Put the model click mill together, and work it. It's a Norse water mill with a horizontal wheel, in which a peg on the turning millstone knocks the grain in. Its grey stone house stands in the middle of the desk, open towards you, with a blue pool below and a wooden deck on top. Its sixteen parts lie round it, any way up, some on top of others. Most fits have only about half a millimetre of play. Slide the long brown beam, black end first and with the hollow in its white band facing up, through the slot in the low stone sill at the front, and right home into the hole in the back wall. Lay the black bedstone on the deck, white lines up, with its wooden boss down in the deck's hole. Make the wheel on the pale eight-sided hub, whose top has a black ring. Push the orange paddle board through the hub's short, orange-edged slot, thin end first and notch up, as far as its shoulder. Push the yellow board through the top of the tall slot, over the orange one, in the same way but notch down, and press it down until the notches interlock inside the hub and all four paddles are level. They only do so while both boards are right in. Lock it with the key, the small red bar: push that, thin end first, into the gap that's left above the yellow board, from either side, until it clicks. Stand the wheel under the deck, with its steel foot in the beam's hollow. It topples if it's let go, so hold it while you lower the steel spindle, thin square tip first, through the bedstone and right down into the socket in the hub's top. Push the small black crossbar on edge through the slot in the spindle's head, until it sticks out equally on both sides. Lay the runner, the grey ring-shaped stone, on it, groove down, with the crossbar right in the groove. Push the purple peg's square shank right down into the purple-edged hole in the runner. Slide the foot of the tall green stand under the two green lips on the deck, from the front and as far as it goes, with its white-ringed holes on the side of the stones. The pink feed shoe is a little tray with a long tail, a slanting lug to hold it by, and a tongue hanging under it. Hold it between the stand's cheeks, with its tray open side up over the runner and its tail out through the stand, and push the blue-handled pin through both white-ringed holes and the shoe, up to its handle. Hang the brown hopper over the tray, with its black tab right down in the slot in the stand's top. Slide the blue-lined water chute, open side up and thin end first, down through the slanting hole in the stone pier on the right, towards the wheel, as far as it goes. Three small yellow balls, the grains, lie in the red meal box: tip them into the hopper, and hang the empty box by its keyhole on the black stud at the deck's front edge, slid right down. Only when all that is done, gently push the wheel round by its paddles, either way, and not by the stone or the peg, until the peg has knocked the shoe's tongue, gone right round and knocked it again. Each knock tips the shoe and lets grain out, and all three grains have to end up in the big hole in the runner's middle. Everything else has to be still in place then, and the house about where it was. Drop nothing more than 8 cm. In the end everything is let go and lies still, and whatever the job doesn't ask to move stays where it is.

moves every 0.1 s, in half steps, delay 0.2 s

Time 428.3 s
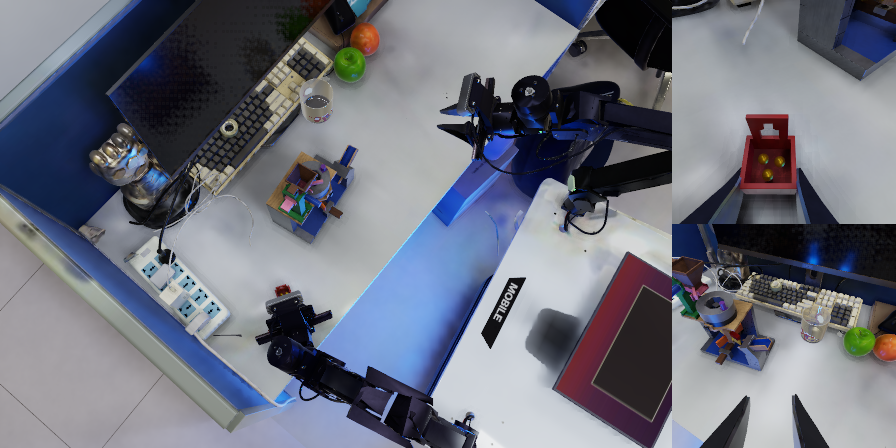C574 R545764378413546519522501598028 L467831301470550581594500534034

hold
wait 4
L499478499499500501490
L496456496
L496430510504496498490
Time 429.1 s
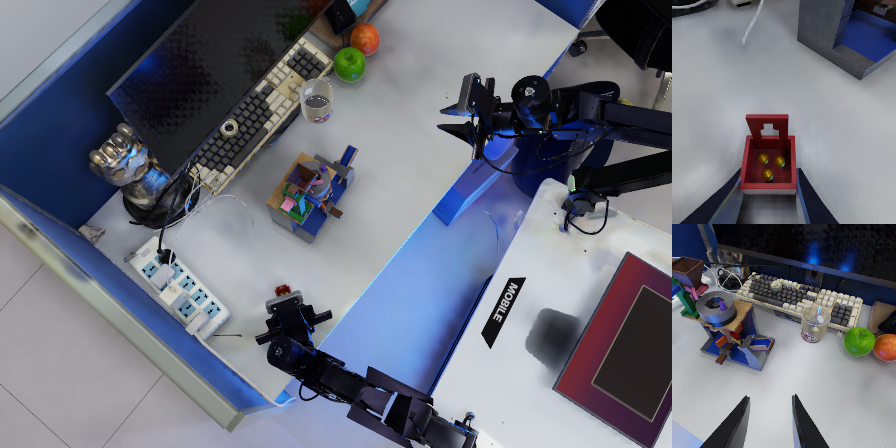C574 R545764378413546519522501598028 L468831300471551581594500534034

L498414526508492497490
L505398539514486488490
L509390546516482479490
L508386548517478475490
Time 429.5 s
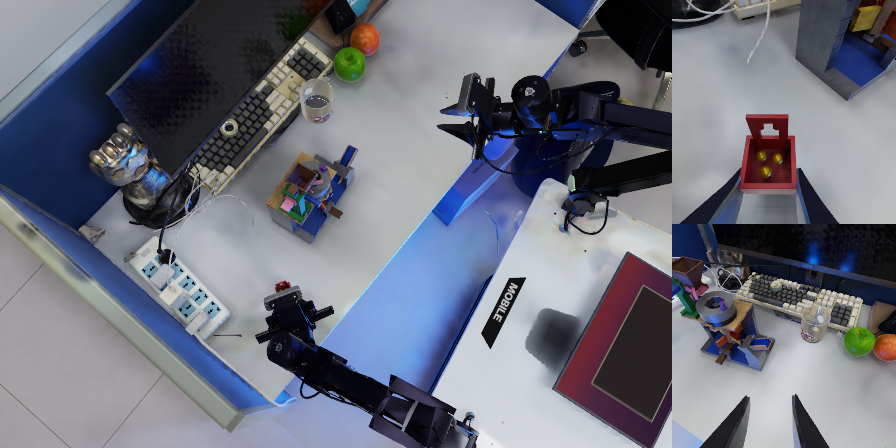C574 R545764378413546519522501598028 L469821302470553580593495538034

L506388546519476474490
L508394545518474471490
L506396544520474469490
L508398545521474471490
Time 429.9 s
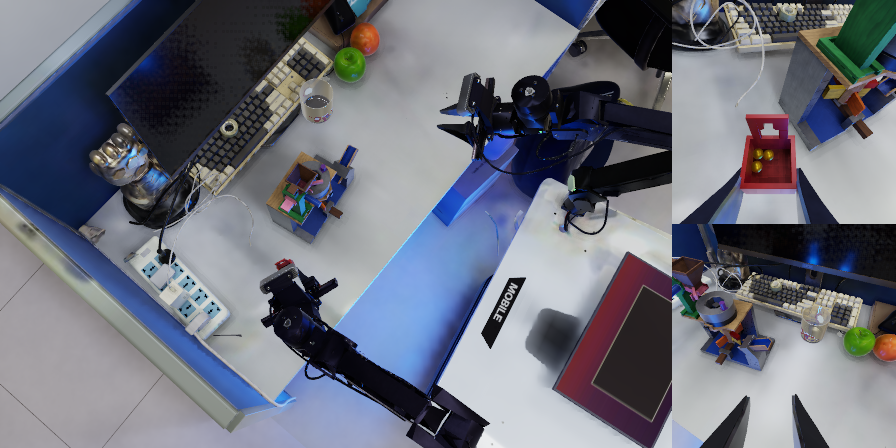C574 R545764378413546519522501598028 L472802311468551580584477548034

L508400545520474472490
L511402548520474472490
L511404550520474472490
L513406555520474472490
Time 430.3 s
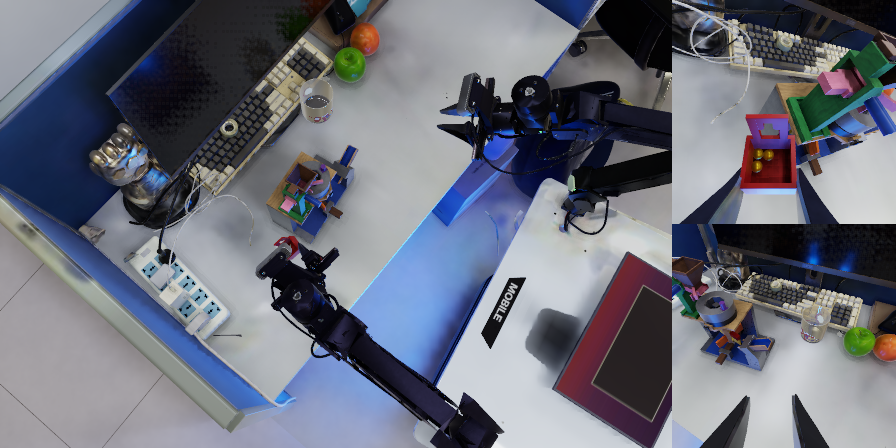C574 R545764378413546519522501598028 L475785319466551579569457558034

L513408560521474471490
L515420567520474472490
L519426571518474471490
L519440571517478475490
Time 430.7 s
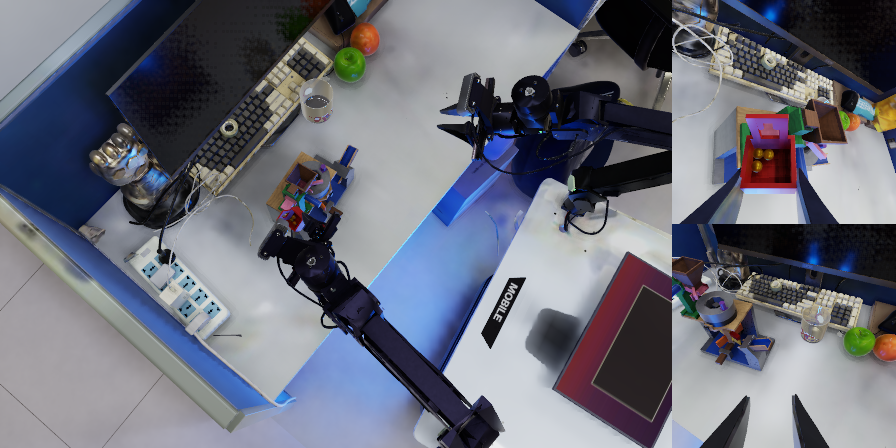C574 R545764378413546519522501598028 L478770330463550578550440562034

L516452566515482481490
L511464556513484485490
L504470534511490494490
L502474531511492497490
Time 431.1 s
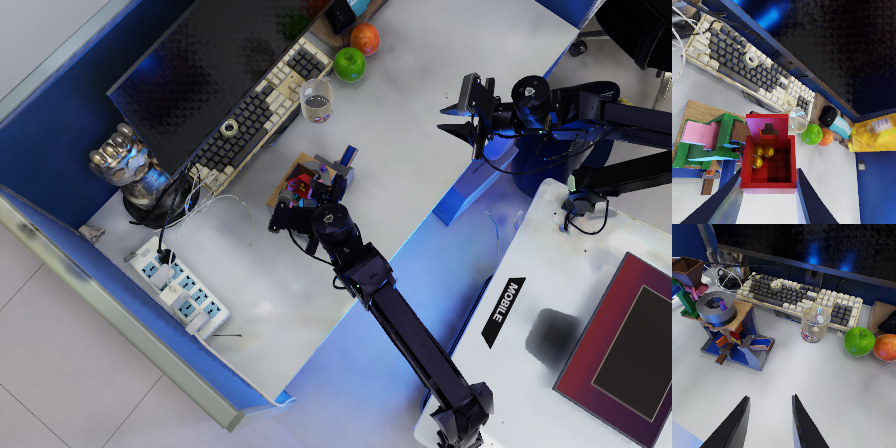C574 R545764378413546519522501598028 L483762343462552576532430564034

L500474535510492498490
L503474535510492498490
L506476529510494498490
L498480523510496501490
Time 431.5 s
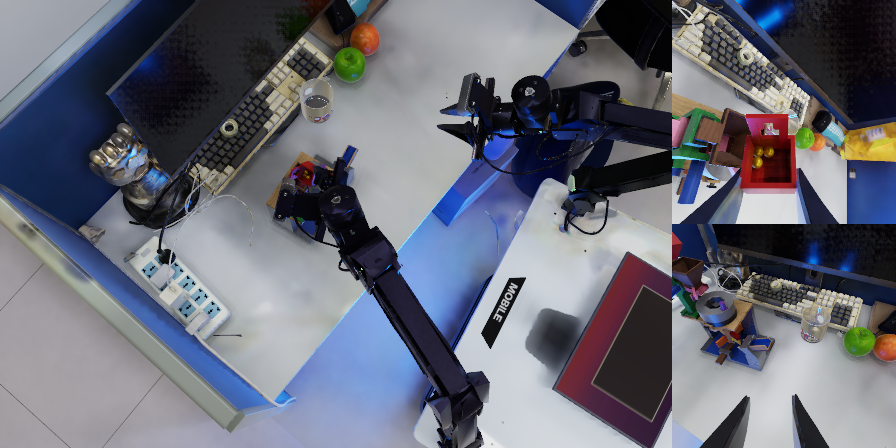C574 R545764378413546519522501598028 L485761349460552575525427564034

L497486519510496501490
L497488519509498502490
L498482517510498504490
L494484513512498505490
